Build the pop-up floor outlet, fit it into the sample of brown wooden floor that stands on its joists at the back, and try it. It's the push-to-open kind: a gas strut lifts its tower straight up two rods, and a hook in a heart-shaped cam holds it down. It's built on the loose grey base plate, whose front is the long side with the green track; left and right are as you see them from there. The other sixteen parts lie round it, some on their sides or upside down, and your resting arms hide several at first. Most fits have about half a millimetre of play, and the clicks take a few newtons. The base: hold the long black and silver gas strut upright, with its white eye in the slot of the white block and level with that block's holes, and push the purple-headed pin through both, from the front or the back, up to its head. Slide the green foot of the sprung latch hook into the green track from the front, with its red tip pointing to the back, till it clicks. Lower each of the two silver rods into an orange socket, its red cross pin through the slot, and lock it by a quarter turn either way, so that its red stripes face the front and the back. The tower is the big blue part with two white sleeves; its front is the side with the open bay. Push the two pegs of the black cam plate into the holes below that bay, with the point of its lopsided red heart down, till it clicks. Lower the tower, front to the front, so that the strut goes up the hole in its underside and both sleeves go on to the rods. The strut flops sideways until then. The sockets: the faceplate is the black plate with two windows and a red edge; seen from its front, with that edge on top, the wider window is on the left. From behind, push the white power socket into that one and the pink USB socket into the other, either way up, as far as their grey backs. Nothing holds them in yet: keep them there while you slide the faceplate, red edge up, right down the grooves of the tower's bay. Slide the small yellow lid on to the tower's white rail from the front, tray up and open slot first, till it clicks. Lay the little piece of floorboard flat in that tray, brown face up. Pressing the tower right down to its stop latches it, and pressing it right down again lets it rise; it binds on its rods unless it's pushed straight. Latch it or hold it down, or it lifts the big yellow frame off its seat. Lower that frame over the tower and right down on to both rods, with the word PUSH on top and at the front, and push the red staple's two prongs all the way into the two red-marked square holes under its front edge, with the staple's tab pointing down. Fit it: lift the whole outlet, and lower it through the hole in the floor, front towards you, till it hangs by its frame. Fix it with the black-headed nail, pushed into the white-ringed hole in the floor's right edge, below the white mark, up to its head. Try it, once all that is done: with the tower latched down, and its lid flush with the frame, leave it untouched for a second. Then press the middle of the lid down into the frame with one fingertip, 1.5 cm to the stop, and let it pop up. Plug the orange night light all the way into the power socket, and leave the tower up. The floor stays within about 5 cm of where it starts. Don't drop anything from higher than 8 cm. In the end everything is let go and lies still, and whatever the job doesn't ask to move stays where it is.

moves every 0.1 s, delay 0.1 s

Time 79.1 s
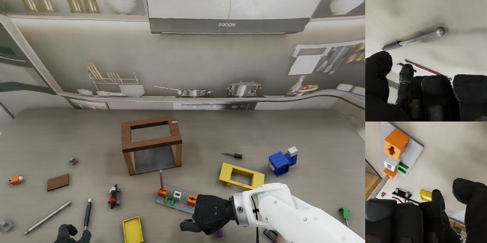C544 R511662306482597482593511465020e597601243 L425664303511548587401516504020e451611188

R519508498502496494500 L499501505498495500500e519503511
R514506498502497495500 L500502504498495499500
R515506498502497495500 L499503502497495500500
R515506498502497496500 L499501504498495500500
R511505498501497497500 L499501503499496500500
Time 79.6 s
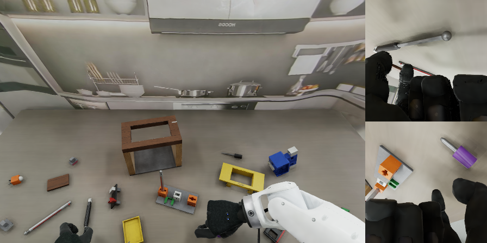C544 R521666305493599486596503471020e602596244 L425666305503553585401516494020e457612193

R509504499501498497500 L499500503499497500500
R508503500 L499501502
R507503499501499498500e505492504 L499500502499498500500
R506503499501499497500e504492505 L500501501e509500505
R507503499501498497500 L500500502499498500500
